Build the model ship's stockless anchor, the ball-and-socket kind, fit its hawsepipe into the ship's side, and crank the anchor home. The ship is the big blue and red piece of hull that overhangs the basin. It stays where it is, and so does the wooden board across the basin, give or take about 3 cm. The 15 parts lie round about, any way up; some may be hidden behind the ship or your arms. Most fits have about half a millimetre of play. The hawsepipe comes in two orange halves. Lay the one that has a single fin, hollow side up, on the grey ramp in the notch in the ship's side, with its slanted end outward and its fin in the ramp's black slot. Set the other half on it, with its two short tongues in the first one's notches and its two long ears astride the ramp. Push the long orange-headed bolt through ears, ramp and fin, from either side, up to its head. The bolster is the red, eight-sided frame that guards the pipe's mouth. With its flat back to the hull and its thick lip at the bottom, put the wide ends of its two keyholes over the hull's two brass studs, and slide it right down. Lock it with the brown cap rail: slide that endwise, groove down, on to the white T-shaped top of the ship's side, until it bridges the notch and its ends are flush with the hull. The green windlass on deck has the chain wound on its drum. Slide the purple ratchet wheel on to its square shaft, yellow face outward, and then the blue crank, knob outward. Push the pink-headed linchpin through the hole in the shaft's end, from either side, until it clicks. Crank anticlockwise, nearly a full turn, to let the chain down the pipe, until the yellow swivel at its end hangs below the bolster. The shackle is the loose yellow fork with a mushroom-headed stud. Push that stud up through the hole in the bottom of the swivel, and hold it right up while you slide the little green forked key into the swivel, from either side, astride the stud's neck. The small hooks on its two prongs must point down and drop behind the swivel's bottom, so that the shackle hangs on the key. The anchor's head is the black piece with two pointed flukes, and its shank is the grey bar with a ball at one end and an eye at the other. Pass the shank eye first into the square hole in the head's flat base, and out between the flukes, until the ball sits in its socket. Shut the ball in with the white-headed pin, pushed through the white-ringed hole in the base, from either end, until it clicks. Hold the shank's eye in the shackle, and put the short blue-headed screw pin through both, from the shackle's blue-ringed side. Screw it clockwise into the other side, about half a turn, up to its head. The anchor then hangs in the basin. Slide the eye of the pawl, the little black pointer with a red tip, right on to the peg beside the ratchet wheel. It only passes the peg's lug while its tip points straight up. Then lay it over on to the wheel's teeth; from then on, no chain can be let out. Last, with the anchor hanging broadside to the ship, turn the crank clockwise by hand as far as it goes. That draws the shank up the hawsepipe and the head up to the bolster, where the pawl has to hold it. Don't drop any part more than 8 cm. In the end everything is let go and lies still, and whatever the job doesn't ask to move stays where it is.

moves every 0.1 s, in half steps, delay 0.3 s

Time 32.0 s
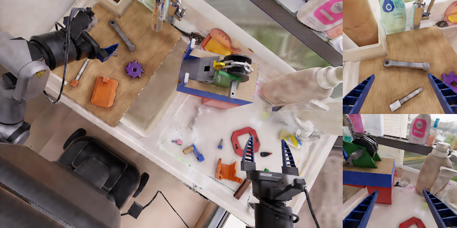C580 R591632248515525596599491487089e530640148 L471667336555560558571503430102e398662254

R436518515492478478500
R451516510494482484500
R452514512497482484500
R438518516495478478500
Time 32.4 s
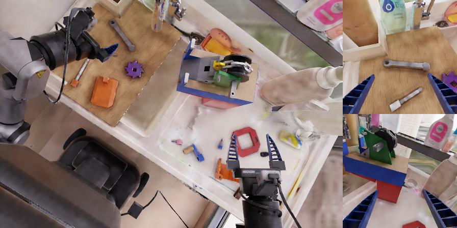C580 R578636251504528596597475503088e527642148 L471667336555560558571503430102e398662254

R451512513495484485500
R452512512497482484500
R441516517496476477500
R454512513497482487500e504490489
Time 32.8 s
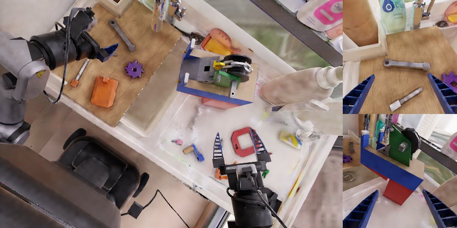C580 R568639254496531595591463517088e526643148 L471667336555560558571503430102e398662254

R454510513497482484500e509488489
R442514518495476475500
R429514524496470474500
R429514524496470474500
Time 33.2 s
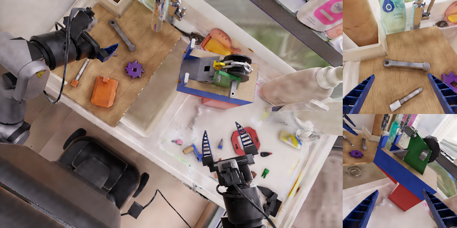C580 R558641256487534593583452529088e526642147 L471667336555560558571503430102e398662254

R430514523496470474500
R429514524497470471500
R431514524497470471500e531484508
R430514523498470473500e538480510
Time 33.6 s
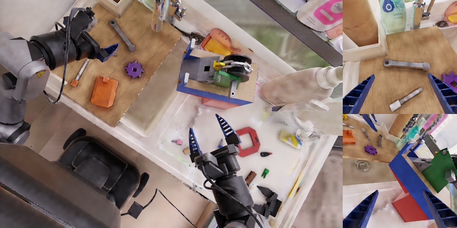C580 R546644261476540588565439545088e528641148 L471667336555560558571503430102e398662254

R433516523495470473500
R432516522495470473500
R432516522495470473500
R433518520495470473500
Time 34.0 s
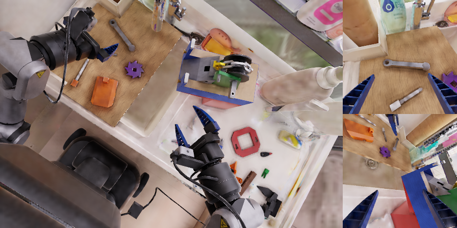C580 R534647265469547583544430556088e533639150 L471667336555560558571503430102e398662254

R433516520495470473500
R435516519494470471500e553470552
R435518519494470471500e555464558
R439520518494470471500
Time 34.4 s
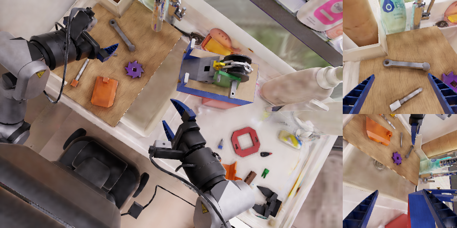C580 R520651270463558572514427566088e542637159 L471667336555560558571503430102e398662254

R438520516492470472500
R439520518492470472500
R439520518494470474500e533460591
R441520517494470474500e529452593
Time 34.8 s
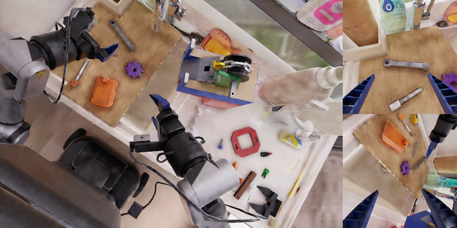C580 R508656273463570562486430570088e550632172 L471667336555560558571503430102e398662254

R451524513492470470500
R448524516494470471500
R446522514494470471500e492462602
R448522513492470472500e489450601
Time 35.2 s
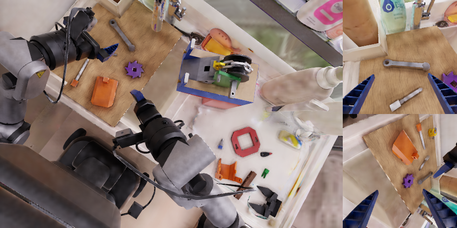C580 R498660276465578552462438569088e555627187 L471667336555560558571503430102e398662254

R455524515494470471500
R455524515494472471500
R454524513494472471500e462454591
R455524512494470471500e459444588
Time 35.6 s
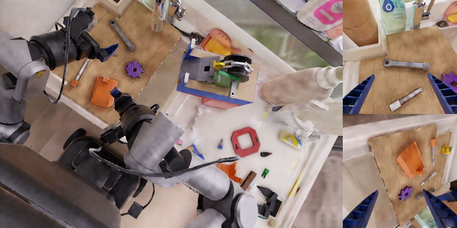C580 R487665279473588540435453560088e552619210 L471667336555560558571503430102e398662254

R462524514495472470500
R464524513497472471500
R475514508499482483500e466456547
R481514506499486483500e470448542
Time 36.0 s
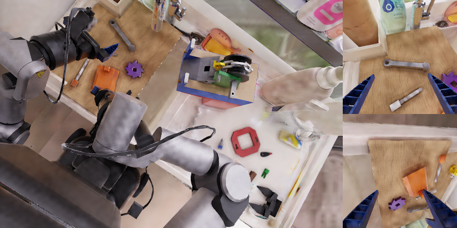C580 R479670282483593532418468548088e546613225 L471667336555560558571503430102e398662254

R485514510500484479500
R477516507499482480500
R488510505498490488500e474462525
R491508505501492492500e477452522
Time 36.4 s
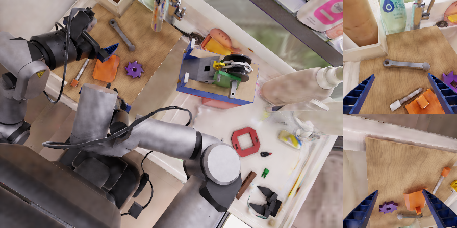C580 R472674284494596529408484535088e536605237 L471667336555560558571503430102e398662254

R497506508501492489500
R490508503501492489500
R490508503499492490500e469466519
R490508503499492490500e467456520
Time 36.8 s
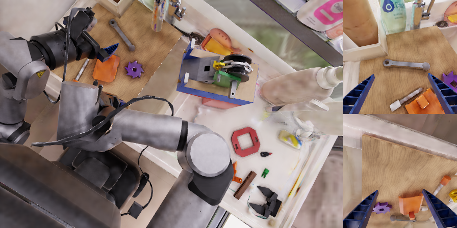C580 R469676285500596528404492527088e530598242 L471667336555560558571503430102e398662254

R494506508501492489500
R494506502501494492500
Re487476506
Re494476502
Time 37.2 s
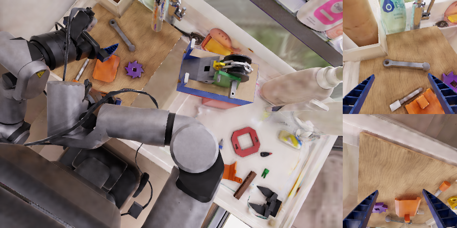C580 R467677285504596528403498522088e524593246 L471667336555560558571503430102e398662254

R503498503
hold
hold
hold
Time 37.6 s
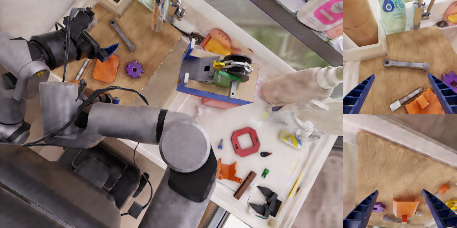C580 R466678285507596528402501520088e520589247 L471667336555560558571503430102e398662254

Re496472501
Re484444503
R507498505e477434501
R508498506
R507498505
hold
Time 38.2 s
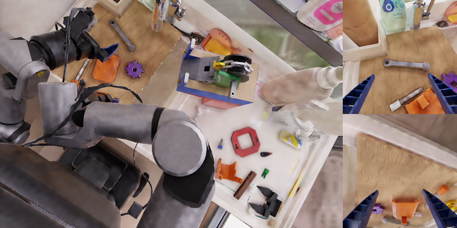C580 R466678285506596527402501520088e519584248 L471667336555560558571503430102e398662254

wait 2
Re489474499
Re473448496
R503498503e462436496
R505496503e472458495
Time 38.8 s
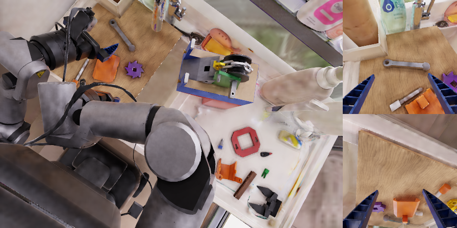C580 R466678285507596528402501520088e516579248 L471667336555560558571503430102e398662254

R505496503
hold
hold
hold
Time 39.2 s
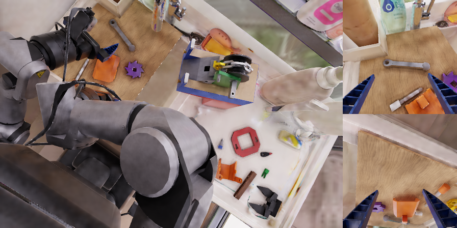C580 R466678286507596528402501520088e511570247 L471667336555560558571503430102e398662254

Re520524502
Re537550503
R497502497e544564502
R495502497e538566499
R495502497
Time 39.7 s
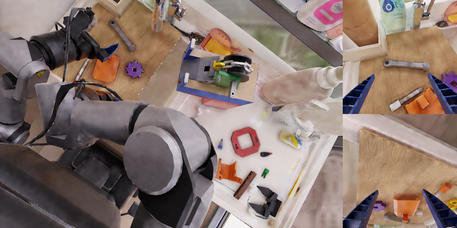C580 R467678286508595529402502520088e513573247 L471667336555560558571503430102e398662254

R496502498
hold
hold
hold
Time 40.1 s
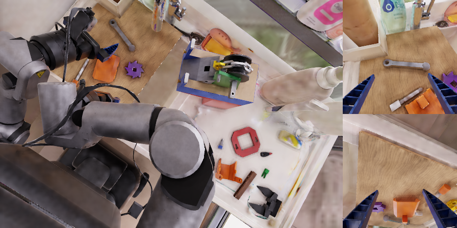C580 R466678285507596528402502520088e518583248 L471667336555560558571503430102e398662254

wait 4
L499474514502500496500
L496446529504500489500
L495454525505500490500e466486547
R495490528504502502500 L495456525505500493500e455480552
R490480556505504503500e483482504 L496450527505502493500
R489482546504504502500e481482503 L497456524505502493500
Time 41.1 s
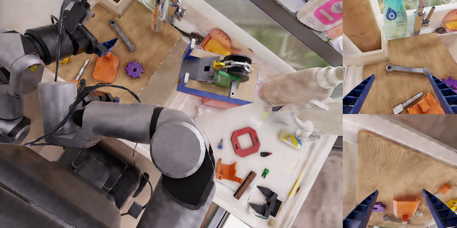C580 R466678286507596528402502520088e518583248 L470661339558556559571500430102e398661258

R498490547504502502500 L494460524505500493500e471478540
R499498548 L495458525503500492500e464474544
R500498550503504503500 L497458524503502495500
R498500528 L497474515
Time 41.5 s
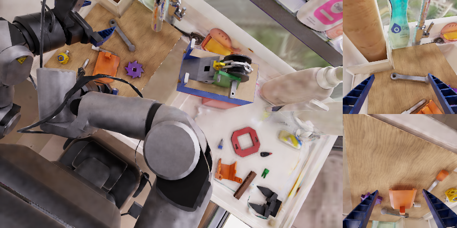C580 R465675294506595531402500522088e516581248 L470653344561552560571498429102e392658266

R500506518 L498478513503500497500
R503510519502500499500 L498478513502500496500e473480523
R506510519502500496500 L499476514502500496500e465476527
R505508515502500496500 L499484511503500497500
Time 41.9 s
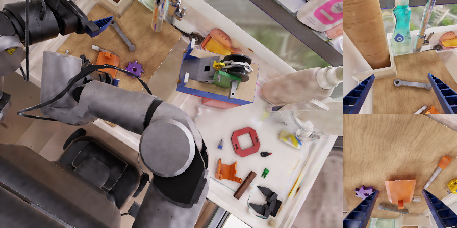C580 R466675302506595532403498523088e514582249 L469646347563549560570496429102e388654273

R502508512 L501486507
R501506510502500499500 L500488506e480484514
R501506510 L498488507e475480516
R502506509500500497500 L498490507502502499500
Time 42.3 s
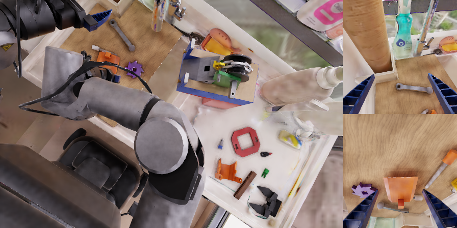C580 R467676306508594533403500523088e513584249 L469642349565546561570495429102e384651276

R502508509502500496500 L500488506
R501506504 L498492507
L500496503e487490506
Le487492503
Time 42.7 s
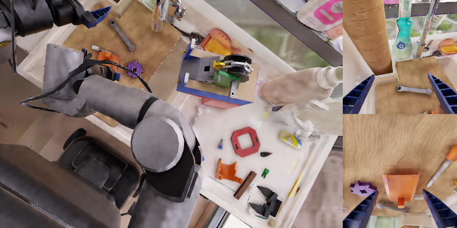C580 R467677308509594534403501523088e512585250 L469640350566545561570494429102e381648279

hold
hold
hold
hold
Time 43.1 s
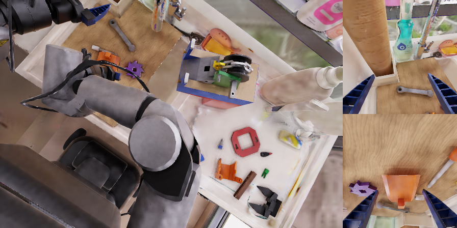C580 R468678308510593534403502523088e511585250 L469639351566545561570495429102e380647280

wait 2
R498512501501500502500
R497520503
R499524498501500502500
R500520500
R500518497
R499516498
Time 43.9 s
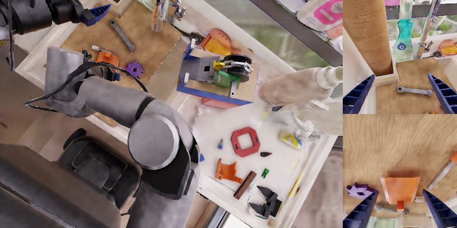C580 R467679309509593535403501523088e511586250 L469639351566545561570495429102e380647280

R499516498
R500516497
R500512497
R502506499500500500460
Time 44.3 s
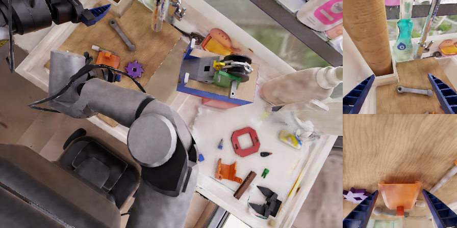C580 R467683309509593536403500523088e510588250 L469639351566545561570495429102e380647280

R500504500500500500460
R499502498498500501460
R499502498498500501460
R500502497500500500460
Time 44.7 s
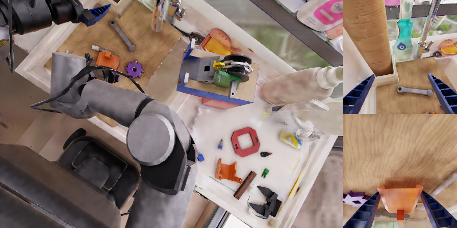C580 R467685309509593536403500523074e510589250 L469639351566545561570495429102e380647280

R500502497500500500460
hold
hold
hold
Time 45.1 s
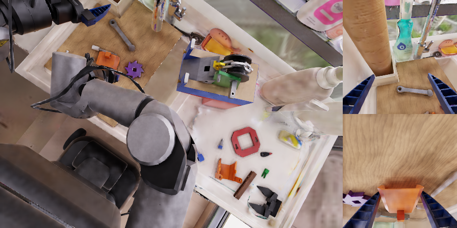C580 R467685309509593536403500523074e511589250 L469639351566545561570495429102e380647280

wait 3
R507470489499502511490
R514436483498504523490
R525434484503506531490
R529450478506506537490
R534466466505504540490
R535466467508502540490
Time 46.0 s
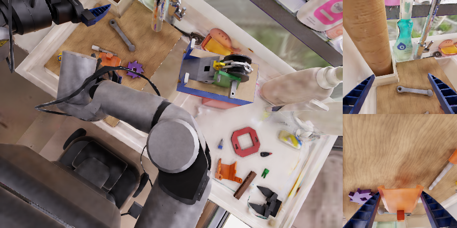C580 R469678306499594535404490525074e520586247 L469639351566545561570495429102e380647280

R541466465511500538490
R544464465513500536490
R550464463513500536490
R553464463513500534490
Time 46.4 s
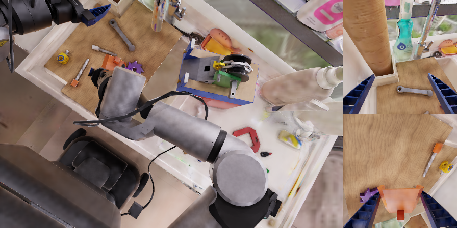C580 R475670300474588540411462525074e543585233 L469639351566545561570495429102e380647280

R543476474508502522490
R545476475508504519490
R549468471512502524490
R556474473509506523490
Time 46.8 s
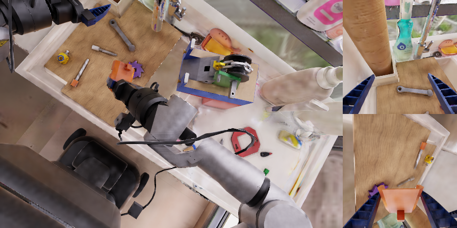C580 R483663293454576546421441519074e558586214 L469639351566545561570495429102e380647280

R544478484514512525490
R533476490519516528490
R518488487523516527490
R507496489529514525490
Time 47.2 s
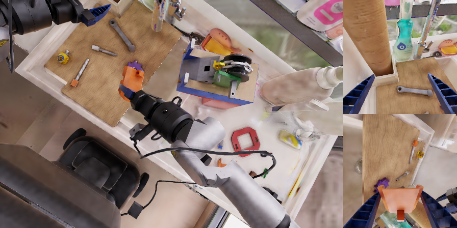C580 R491658287444565551432428516074e564585197 L469639351566545561570495429102e380647280

R503502479529514525490
R509504471529514525490
R520504459531516524490
R535504452532518525490
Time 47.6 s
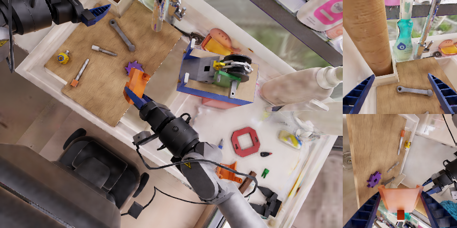C580 R495654285439540568448415503074e563604177 L469639351566545561570495429102e380647280

R546506443526518525490
R550508442523518520490
R542506454517514514490
R534506463512512511490
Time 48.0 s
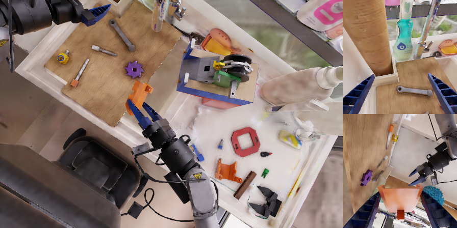C580 R497654276439513578461409486074e545630155 L469639351566545561570495429102e380647280

R530502467509508508490
R524504469508506506490
R522504476507506505490
R516502481504506505490
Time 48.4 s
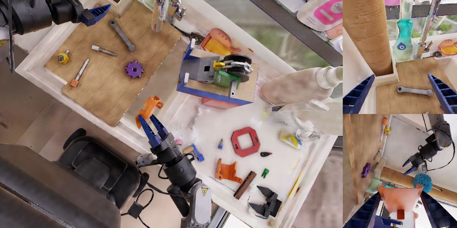C580 R504654266445498584469408477074e528638144 L469639351566545561570495429102e380647280

R514502486503504503490
R512500487504502502490e470514499
R512500490504502502490e469516500
R513500491503504503490
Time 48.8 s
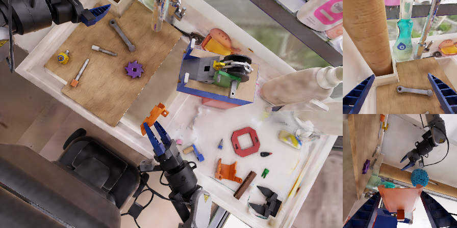C580 R507655262448492585471408474074e522639141 L469639351566545561570495429102e380647280

R511502488503504503490
R508502491
R506502495
R504500499e491508505
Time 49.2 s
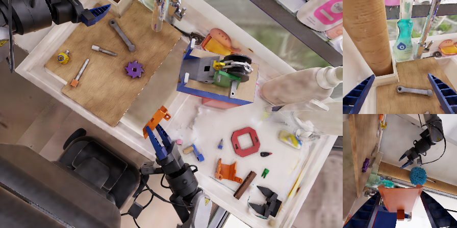C580 R508655259449489586473408472074e518641140 L469639351566545561570495429102e380647280

Re491508505
R504498502
hold
hold
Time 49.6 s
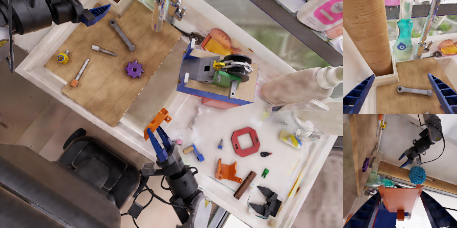C580 R509655258450489586473408472074e516641140 L469639351566545561570495429102e380647280

hold
L510518478501506492488
L522536455501514483488
L519544452497514484493
L516542454495512485500
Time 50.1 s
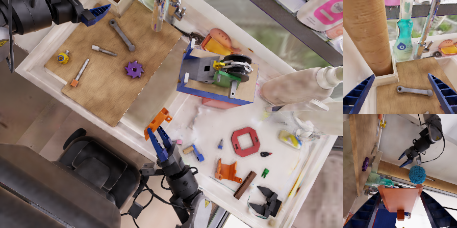C580 R509655258450488586473408472074e516642140 L469639351566545561570495429102e380647280

L521542451499514483500
L519542455497514484500
L518544456495514485500
L519542455497514484500
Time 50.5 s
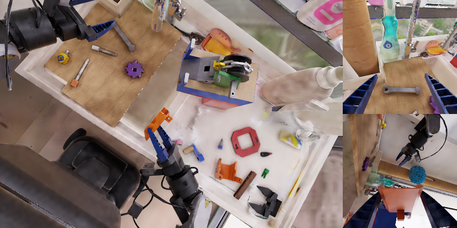C580 R509655258450489586473408472074e516642140 L474646341578534553560487421091e376652267

L516544457497512487500
L509528477498506494500
L507522481498504494500
L510518478499506493500
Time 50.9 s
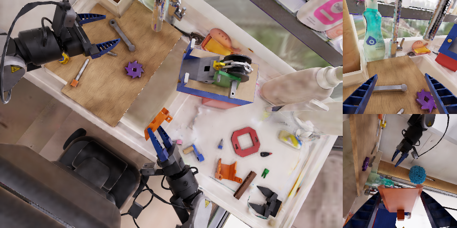C580 R509655258450488586473408472074e516642140 L478652333586526545550481416091e372652258

L507524478498506494500
L507516484500506494500
L505516488499504496500
L504514489497504497500
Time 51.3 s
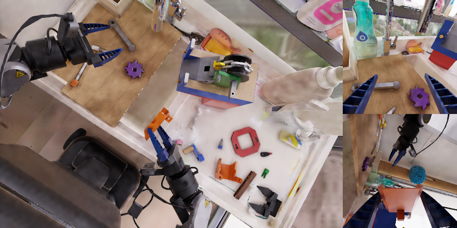C580 R509655258450488586473408472074e516642140 L480657327589521540545477414091e369651256

L503512492
L503510492500502497500
L505510490
L502512490499504498500
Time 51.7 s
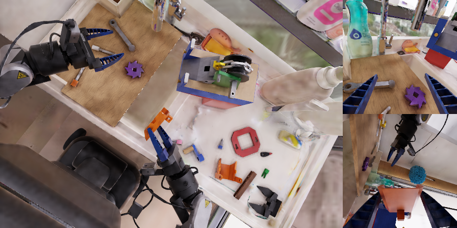C580 R509655258450488586473408472074e516642140 L481659324591518537541475412091e367649256

L502506496
L500504500
hold
hold
